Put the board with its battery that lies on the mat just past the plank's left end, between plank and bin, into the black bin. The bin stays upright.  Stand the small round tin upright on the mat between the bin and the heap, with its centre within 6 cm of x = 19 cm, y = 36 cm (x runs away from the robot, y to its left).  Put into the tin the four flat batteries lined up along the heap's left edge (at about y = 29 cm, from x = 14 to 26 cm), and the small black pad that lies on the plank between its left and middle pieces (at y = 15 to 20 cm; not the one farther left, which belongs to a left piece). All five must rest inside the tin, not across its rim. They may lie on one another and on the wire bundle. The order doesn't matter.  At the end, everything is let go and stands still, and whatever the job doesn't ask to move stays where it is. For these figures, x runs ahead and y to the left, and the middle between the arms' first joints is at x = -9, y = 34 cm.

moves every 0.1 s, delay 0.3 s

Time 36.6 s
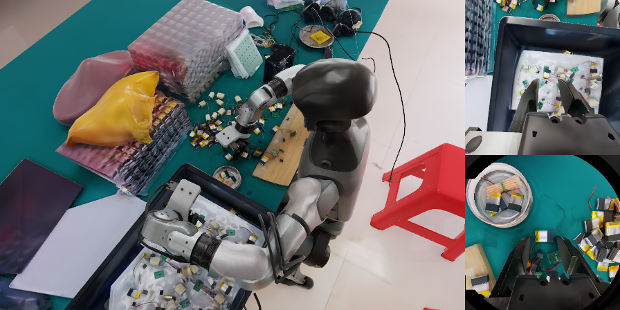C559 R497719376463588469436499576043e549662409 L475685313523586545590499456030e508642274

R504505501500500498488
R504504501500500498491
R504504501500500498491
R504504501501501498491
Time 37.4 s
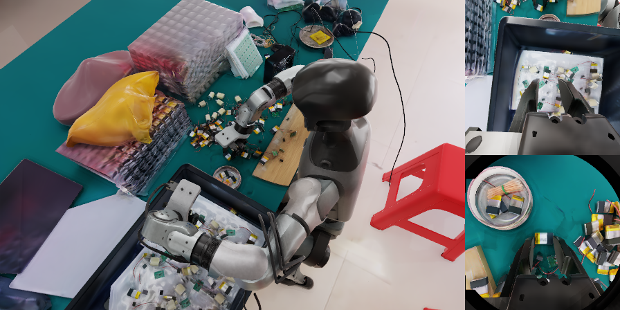C559 R496719375462587469435499576030e548662409 L475685313523586545590499456030e508642274

R496478461498496500490
R496489453498496499490
R496500460499497499490
R496505473
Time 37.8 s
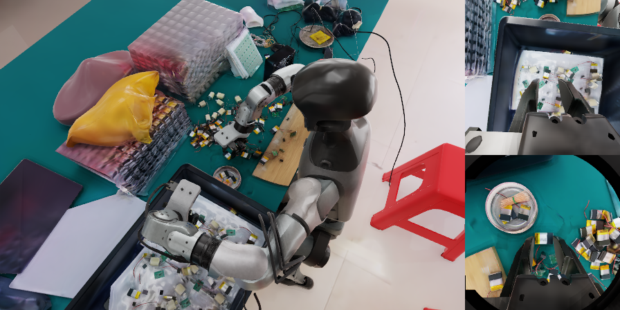C559 R496712371463588470434499576030e545661408 L475685313523586545590499456030e508642274

R497510488
R499513495
R500509499
R500504497
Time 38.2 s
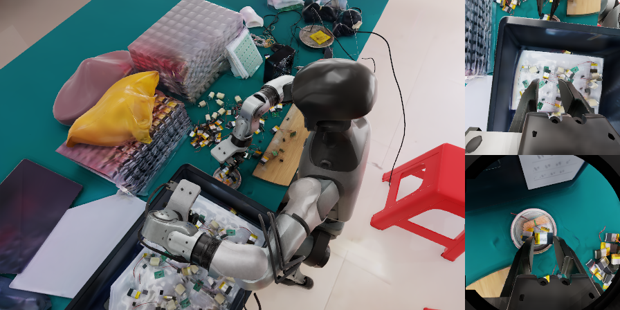C559 R495712358465588467432500573030e539664401 L475685313523586545590499456030e508642274

R500501496
R500500497
R501499497
R501499497
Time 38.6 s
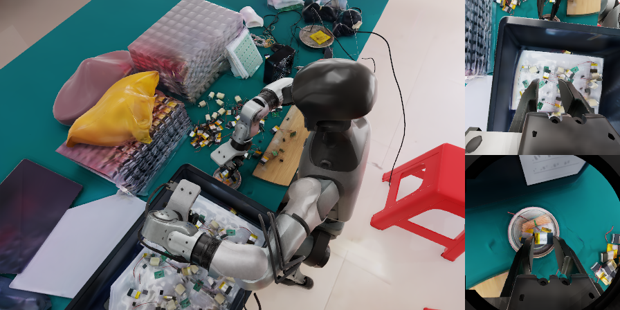C559 R494715358465588468432499574030e539665400 L475685313523586545590499456030e508642274

R501499497
R501499497
R500499498
hold
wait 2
